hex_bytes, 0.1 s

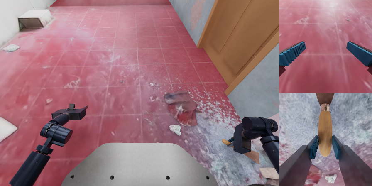R 597 836 226, 0 100 1, -48 1 -88, 28. L -418 726 436, -2 64 77, 100 -1 3, 92. Base. Camera 918, 0 79 61, 100 0 0

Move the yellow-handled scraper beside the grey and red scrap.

7EE8128037FB8007A9FFF80080080080080080000F800800800
